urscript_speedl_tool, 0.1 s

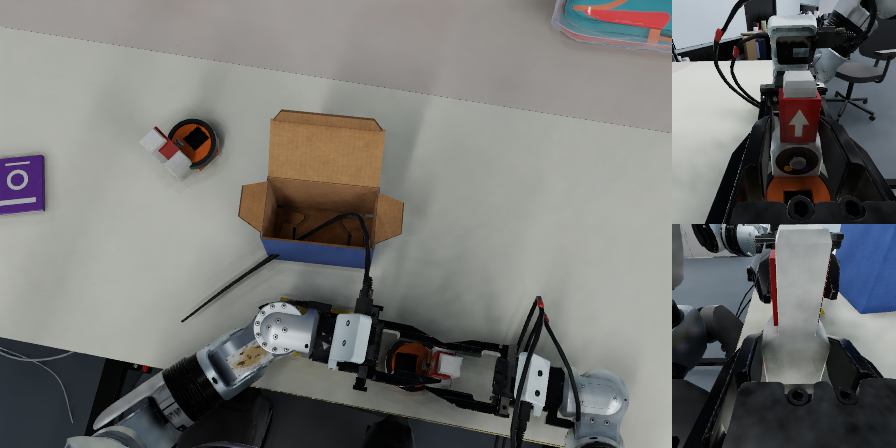R 118 859 51, -97 17 20, 20 2 98, 42. L 104 825 57, 98 2 -19, -19 1 -98, 32. Camera 899, 0 97 25, 100 0 0

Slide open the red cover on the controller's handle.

speedl(in_tool([0.000, 0.000, 0.000, 0.00, 0.00, 0.00]), a=5) # right
rq_move(169) # right
speedl(in_tool([0.002, 0.006, -0.002, 0.00, 0.00, 0.00]), a=5) # left
rq_move(190) # left
